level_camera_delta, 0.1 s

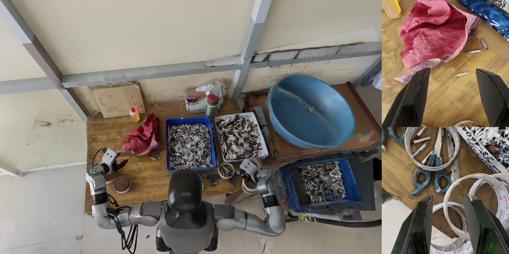R 288 1063 324, -32 88 35, 65 -6 76, 27. L -305 1024 387, 48 57 66, 81 -1 -58, 47. Camera 1166, 2 88 48, 100 -2 0

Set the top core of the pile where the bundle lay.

R501507500500500500499 L500500500500500500501
